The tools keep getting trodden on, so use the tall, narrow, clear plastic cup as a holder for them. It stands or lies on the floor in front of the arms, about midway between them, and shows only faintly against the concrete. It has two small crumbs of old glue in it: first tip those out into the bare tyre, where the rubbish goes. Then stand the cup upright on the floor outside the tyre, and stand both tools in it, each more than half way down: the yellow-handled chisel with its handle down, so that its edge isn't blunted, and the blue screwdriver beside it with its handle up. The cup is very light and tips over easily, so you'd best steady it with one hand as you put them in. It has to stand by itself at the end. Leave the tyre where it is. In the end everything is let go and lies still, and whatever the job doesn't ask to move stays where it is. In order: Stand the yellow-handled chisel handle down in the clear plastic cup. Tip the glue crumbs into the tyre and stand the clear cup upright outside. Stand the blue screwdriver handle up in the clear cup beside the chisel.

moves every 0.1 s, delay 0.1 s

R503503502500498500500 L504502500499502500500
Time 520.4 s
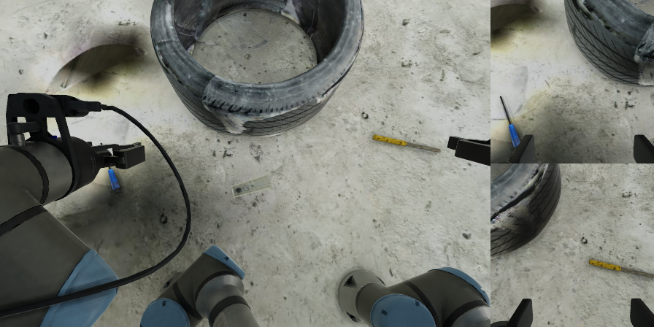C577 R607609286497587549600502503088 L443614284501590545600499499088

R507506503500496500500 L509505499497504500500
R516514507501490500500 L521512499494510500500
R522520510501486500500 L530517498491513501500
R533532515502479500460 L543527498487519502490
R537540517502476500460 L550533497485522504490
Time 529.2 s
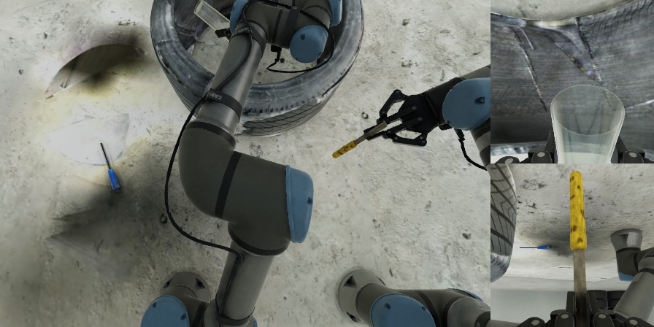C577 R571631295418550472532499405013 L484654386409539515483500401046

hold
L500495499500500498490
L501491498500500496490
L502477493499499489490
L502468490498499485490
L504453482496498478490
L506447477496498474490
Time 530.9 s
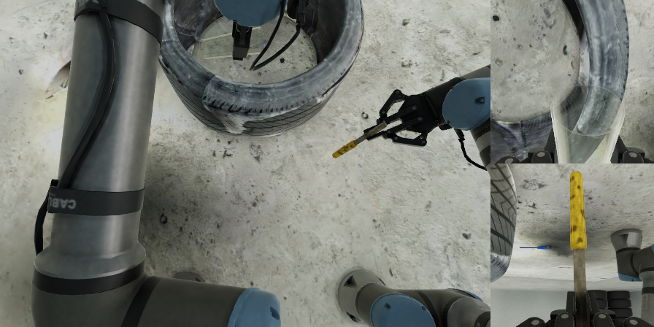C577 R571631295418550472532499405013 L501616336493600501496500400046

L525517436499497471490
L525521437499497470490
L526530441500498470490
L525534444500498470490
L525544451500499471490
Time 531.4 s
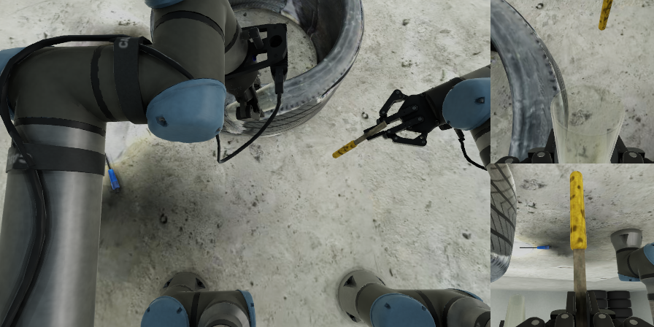C577 R571631295418550472532499405013 L513625308539592500500500400046

L524549456500499471490
L522558464500499472490
L521561468500499472490
R495500499 L519567475500500475490
R491500497 L517570478501500477490
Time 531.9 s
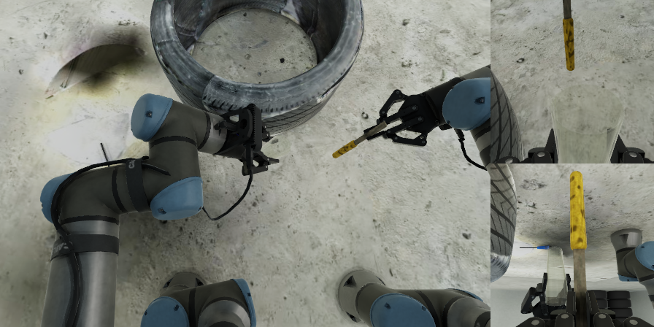C577 R571631295418551472532499405013 L524649289576566501501500400046

R478501494 L513572484500500482490
R469501491 L511571488500500485490
R452500486 L507561493500500490490
R444500483 L505552495500500493490
R437500481 L502538498500500496490
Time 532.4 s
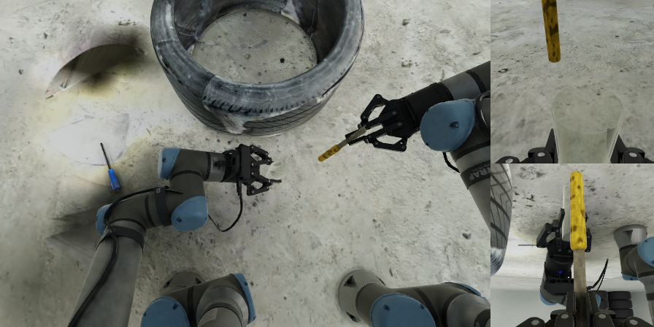C577 R557631292418551473532500405013 L529679283589545501501500400046

R438500482 L501532498
R447500484 L500522499
R456500486 L500518499
R471501491 L500512500
R480501494 L500510499
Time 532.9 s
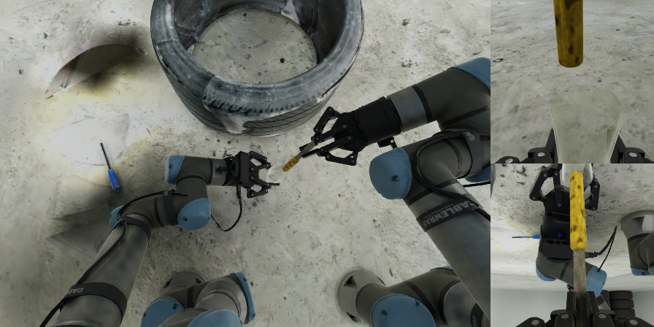C577 R533631285418551473532500405013 L530690283591542501501501400046

R492501498 L500505499
R497502498 L500504498
L499503497
L499503497
L499503497
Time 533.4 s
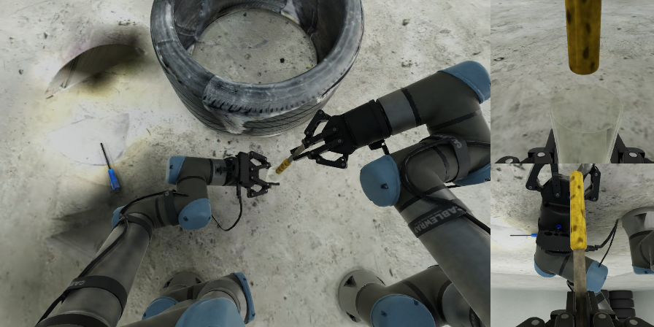C577 R530631284418551473532499405013 L530691283591542501501501400046

L500503497
L500503497
L500503498
R499503501 L500503498
R498507501 L500502499
R498517502 L500502500
R499526501 L501501501
R499537501
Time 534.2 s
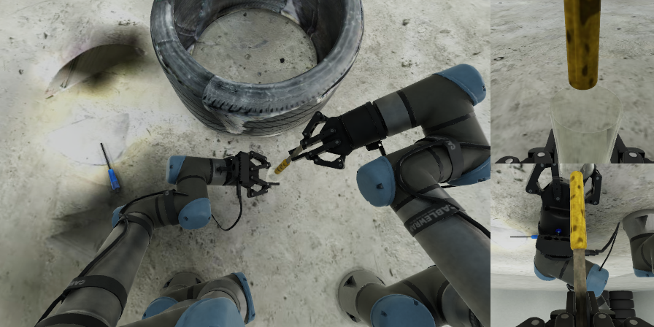C577 R529635284418551473532500405013 L530691283591542501501501400046

R500543500
R500547500
R500548500
R500546501
R500543500
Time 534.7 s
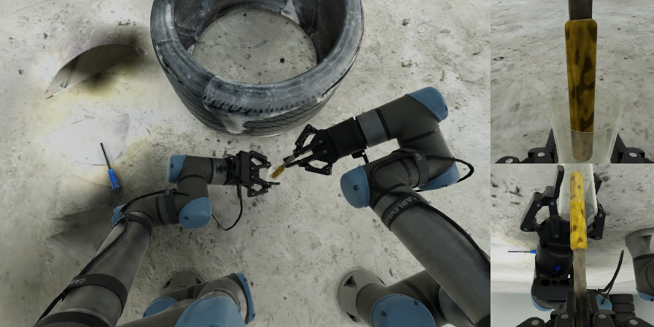C577 R529656284418551473532500405013 L530691284591542501501500400046

R500534500
R500528500
R500519501
R500514500
R500506500
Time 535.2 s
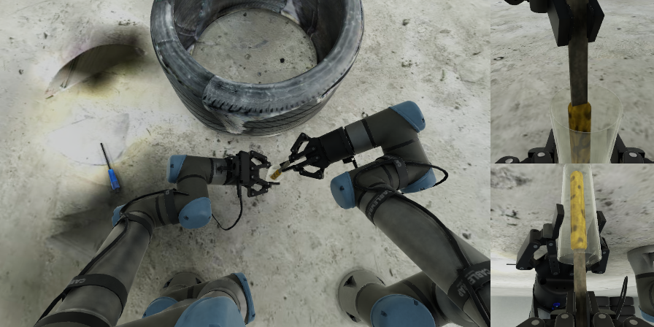C577 R529668284418551472532500405013 L530691284591542501501500400046

R500503500
hold
hold
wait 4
R500502500500500500540
R500502500500500500540
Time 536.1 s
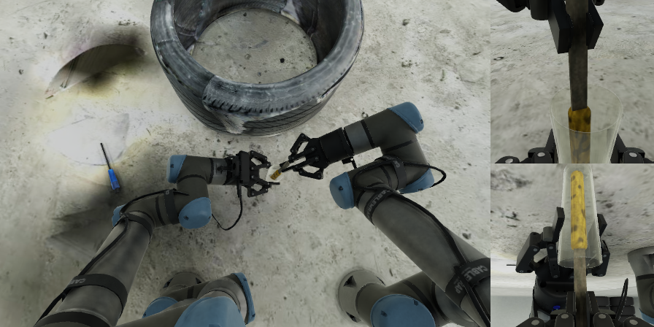C577 R529668284418550473532500405013 L530691284591542501501500400046

R503500501501499500540
R507496502501499500540
R515492505504497501540
R520488507507496503529
R525487508514493505517 L500501500499500500540
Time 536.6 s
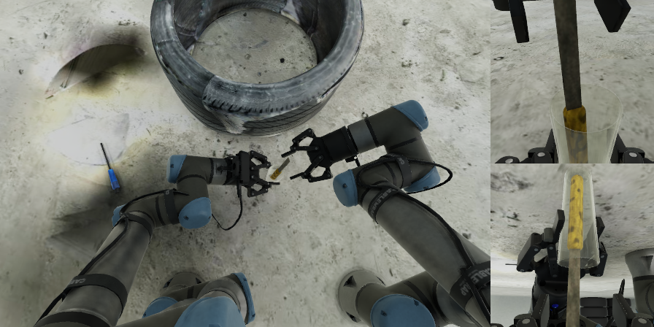C577 R532667285418551472534503406067 L530691284591542501501500400046

R528486507519492507500 L500501500499500500540
R528489506526489509500 L500501500500500500540
R526491504530488510500 L500501499500500500534
R521496502532486511500 L495499499500500500521
R518499500533487510500 L490497499500499500509
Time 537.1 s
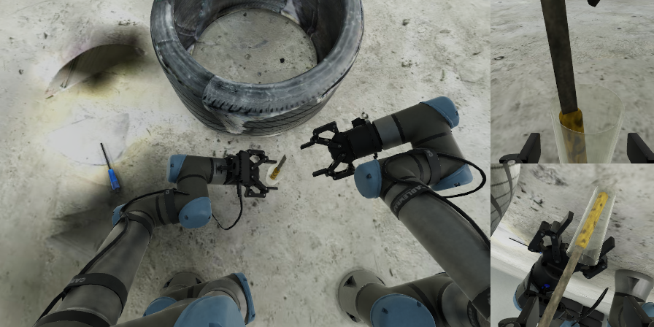C577 R544663287416550477545540420078 L530691284591542501501500400083

R513503499533487509500 L478492500500498501500
R511504498533487509500 L470490500500496501500
R508505498533487508500 L454488499500491503500
R508506498534487508500 L444488498500486505500
R505508497534488507500 L434489497499480508500
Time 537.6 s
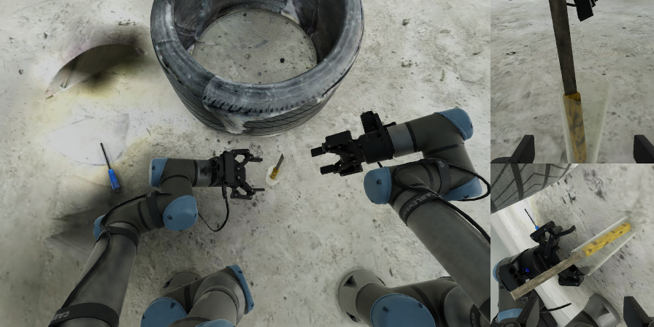C577 R550664287413548485550578463078 L517687284589544507508500400088

R504508497534488506500 L431491497498476509500
R502510497534488505500 L429494497496473510500
R502511497534488504500 L430496497496472510500
R500512497534488504500 L432498497494471509500
R499512497534488503500 L433499496494470509500
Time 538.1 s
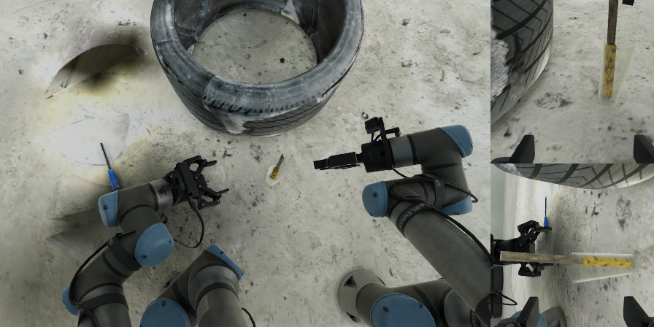C577 R551668285412546494544588519078 L486684283573558537546500411088

R497513497535488503500 L434500496493469508500
R496514497535488502500 L434501495493469508500
R493515496535488501500 L434501496492469507500
R492516496535489500500 L433502495491470506500
R489517496535489500500 L434502495490470505460
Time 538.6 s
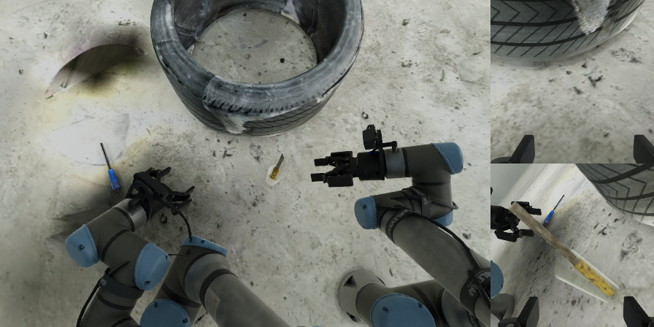C577 R549674284410544502533563570078 L455683281540571558582500443088

R488517496535489499500 L434503495490469504460
R485517497533489498500 L435505495490469503460
R483517496531490498500 L435507495490469502476
R482516497524492498500 L436510495490469500491
R482514497520494498500 L435511495491468500500
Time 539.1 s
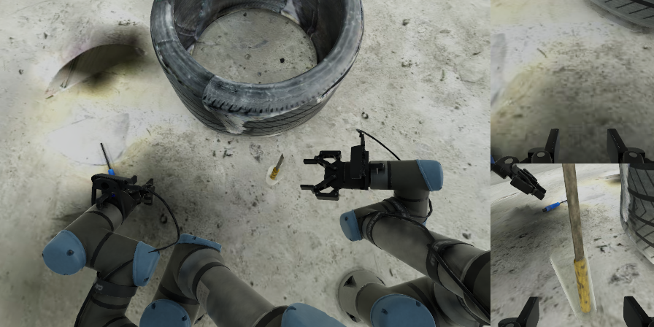C577 R543681282410543511519517597078 L425685279507581558599500488047

R487509499513496498500 L440517496492469499500
R490507499509497499500 L443520496492469499500
R496503500503499500500 L456525498494474498500
R498502500 L465526499496479498500
L481523500499487499500
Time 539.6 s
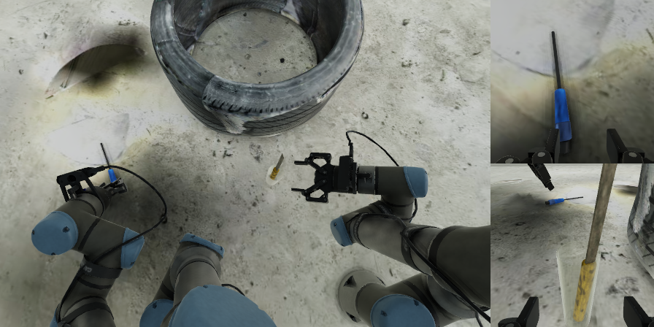C577 R538684282410542513514500599078 L400693278484588545594500534046

L489518500499492500500
L497509500500497500500
L500505500
hold
hold
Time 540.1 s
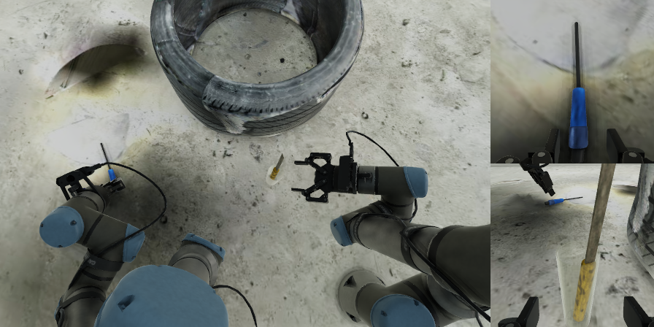C577 R538684282410542513515500599078 L396699278480588543590500543046

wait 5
R495502500 L499503499
R490505501 L499507499
R479510503 L498514500
R472513504 L498519501
R470514504 L498520502
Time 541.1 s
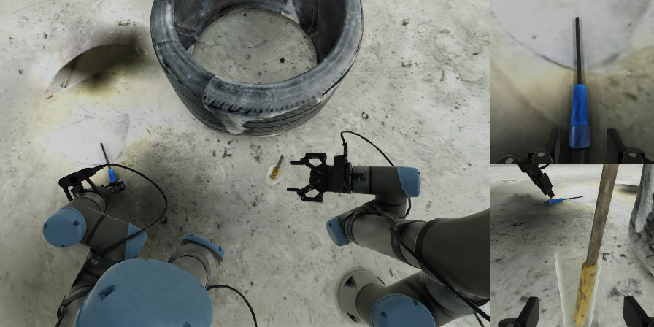C577 R533687283410542513515500599078 L395702278480588543590500543046

R474512503 L499518502
R481509503 L499513502
R485507502 L500511502
R492503501500500500460 L500506502500500500460
R496501500500500500460 L501503501500500500460
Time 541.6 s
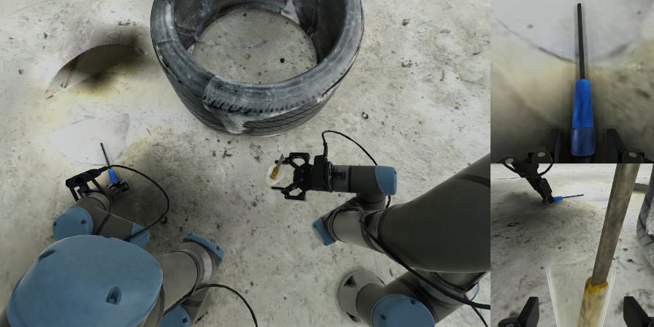C577 R524691284410542513515500599078 L394709279480588543590500543046

R499500500500500500460 L501500500500500500460
R499500500501500500460 L501500500499500500471
R499500500501500500460 L500500500499500500478
R500500500501500500460 L500500501500500500478
R500500500500499500460 L500500501500501500478
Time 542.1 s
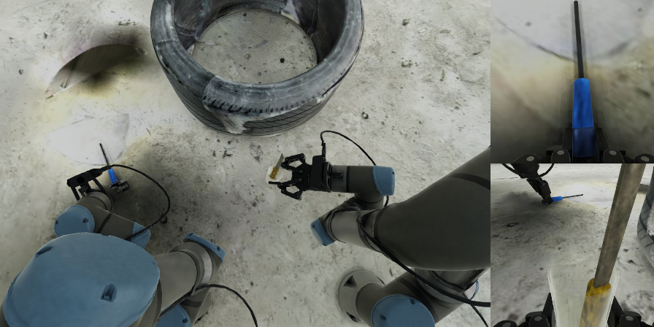C577 R523692284410542513515500599047 L395709279480588542590500543022

hold
hold
hold
hold
L500494500
L500488500499499500490
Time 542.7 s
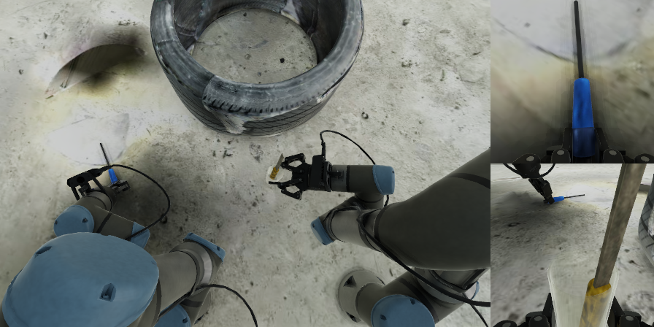C577 R523692284410542513514500599047 L395709279481589542591500542022

L503472500498497499490
L505460500496495498490
L514443500493491496490
L521436499490487494490
L532432499487483491490
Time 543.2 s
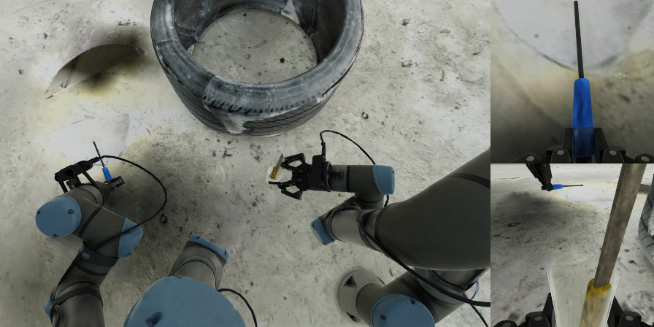C577 R523692284410542513514500599047 L398694279481592534587499550022

L537435498485482489490
L545440499484480487490
L548444498485479486490
L553449499486478484490
L554452498487479483490
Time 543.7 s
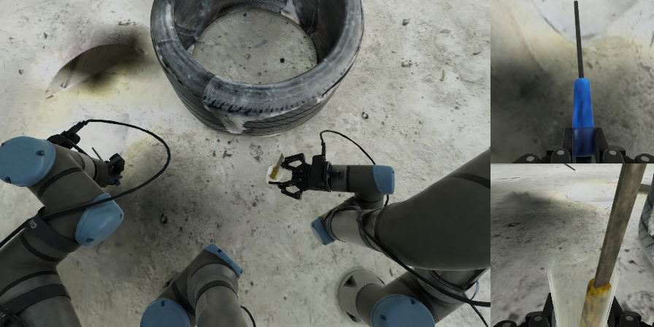C577 R523692284410542513514500599047 L417666277494600507567499574022

L558456499488479482490
L559459499489478481490
L562463500490478480490
L563465500491478479490
L566468500493478479490
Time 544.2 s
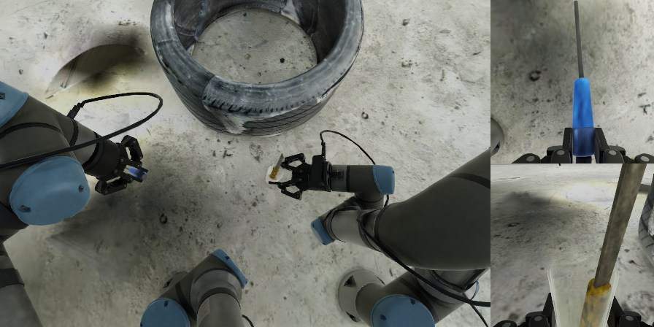C577 R523692284410542513514500599047 L444647276524597491538499592022

L567470500495478479490
L569473501497478479490
L570475502498479479490
L572479503500479479490
L573482503501480479490
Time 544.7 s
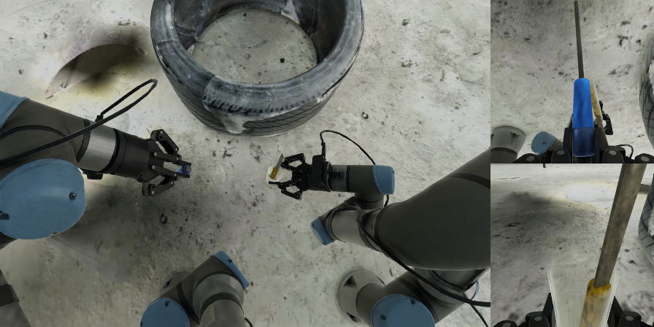C577 R523692284410542513514500599047 L475635277557582499504498600022

L575487505502481480490
L576490506503482481490
L574496508504483483490
L570499509504485485490
L558503509503489488490
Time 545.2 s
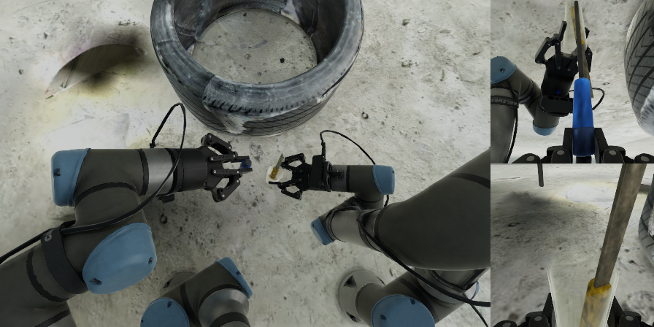C577 R523692284410542513514500599047 L508630279576562522474497596022

L548505508503492491490
L531505506502495495490
L523504504501496497490
L510502502
L505502500
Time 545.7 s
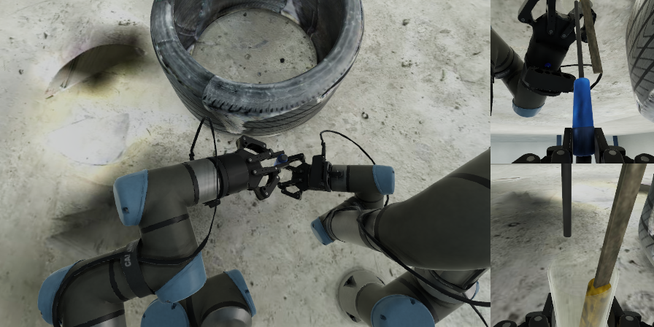C577 R523692284410542513514500599047 L525632283579552533463497593022

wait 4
L500503501
L499506501
L498516502
L498523501
L499534501
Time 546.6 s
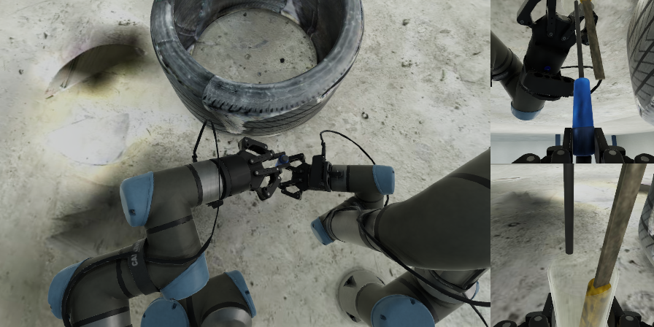C577 R523692284410542513514500599047 L526636283579552533463498593022

L500539501
L500545501
L500546500
L500543500
L500540500
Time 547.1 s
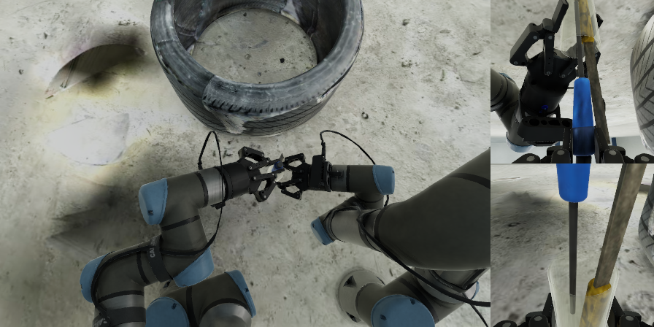C577 R523692284410542513514500599047 L526654283579552533463498593022

L500531500
L500526500
L500517500
L500513500
L500505500
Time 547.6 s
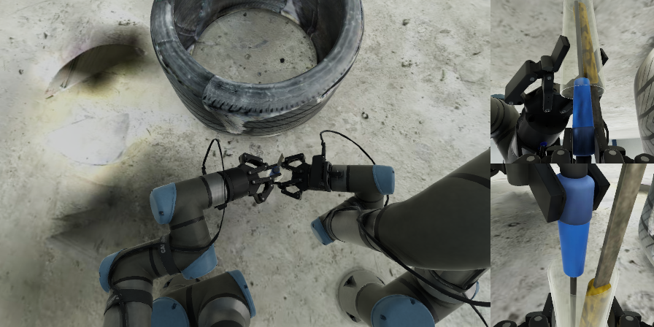C577 R523692284410542513514500599047 L526667283579552533463498593022

L500502500
hold
hold
L500500501500501500519
L501500501500501500519
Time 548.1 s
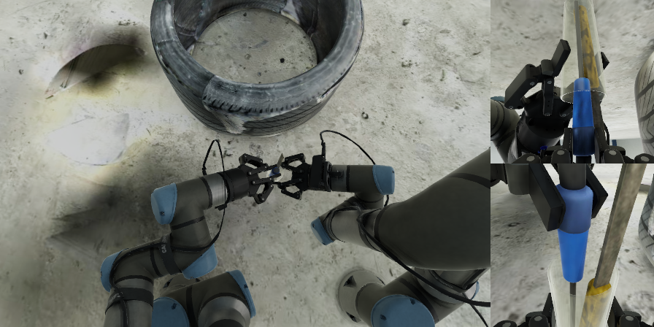C577 R523692284410542513514500599047 L526668283579552533463498593022

L497497499500500500519
L493494497500500500511
R500500500500500500540 L483486494
R499500500500500500540 L477481492
R499499500500500500540 L469468488
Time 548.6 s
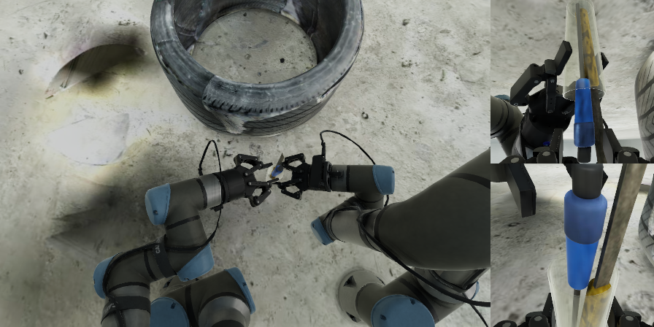C577 R523692284410542513514500599050 L522665281579552532463499593040

R499499500500500500534 L464462486
R504497499500500500521 L466458487
R509495499500500500508 L470463489
R519489497 L481473493
R525484497 L487482495
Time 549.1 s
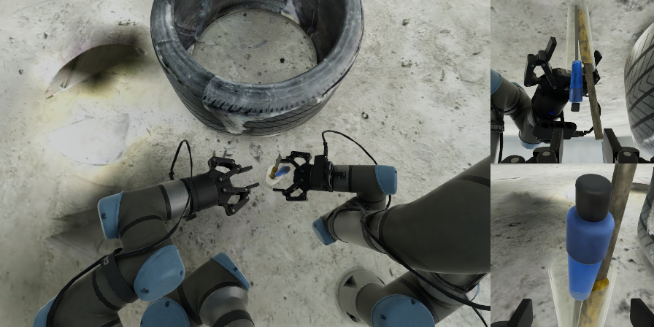C577 R525691284410542512514501599087 L508649276579552532463498593040

R535473495 L495492498
R540465494 L497496499
R538462494
R532465495
R521475497
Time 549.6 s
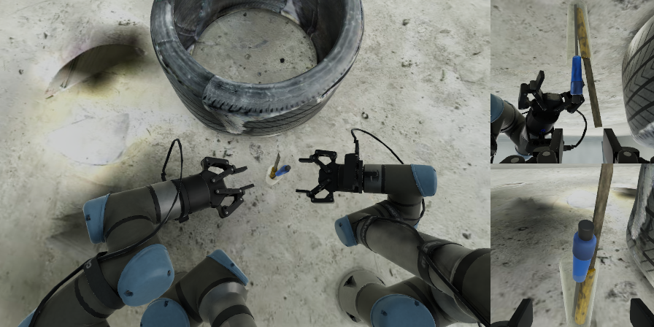C577 R540678281410542512514501599087 L506646275579552532463498593040

R515482498
R506493499
R503496500
hold
hold
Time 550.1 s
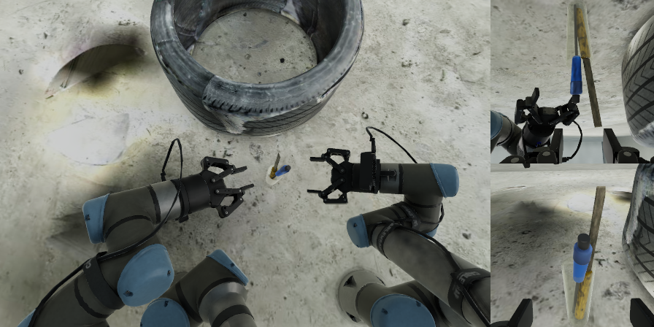C577 R545672281410542512514501599087 L506646275579552532463498593040

hold
hold
hold
hold
hold
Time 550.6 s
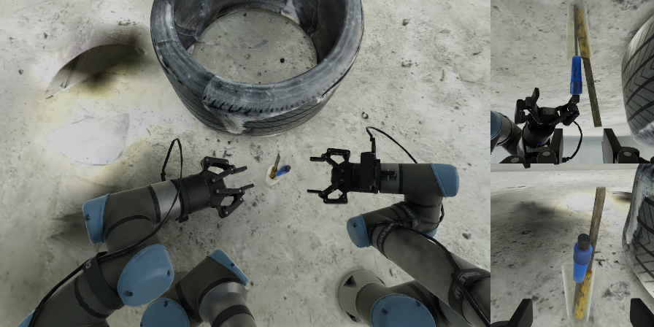C577 R545672281410542512514501599087 L506646275579552532463498593040

hold
hold
hold
hold
hold
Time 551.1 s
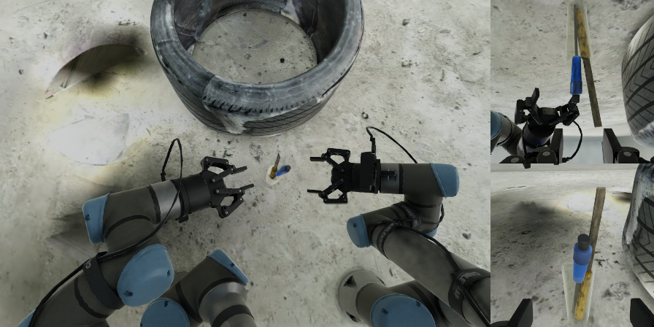C577 R545672281410542512514500599087 L506646275579552532463498593040

done
